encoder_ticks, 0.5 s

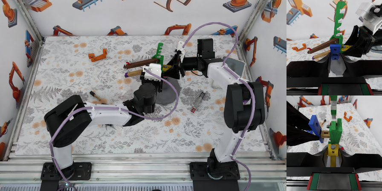R joints 8 104 72 -12 -66 -40, 405 -110 164, 18 94 -29, 98 -19 0, 34. L joints -60 107 60 48 -49 1, 360 -57 205, 98 -18 0, -18 -98 4, 30. Camera -177 -3 948, 50 -1 -87, 0 -100 1
2139,3231,2873,1912,1302,1595,34,1365,3261,2734,2592,1496,2057,30

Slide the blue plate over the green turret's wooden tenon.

2139,3231,2873,1912,1302,1595,0,1369,3273,2747,2585,1501,2057,0
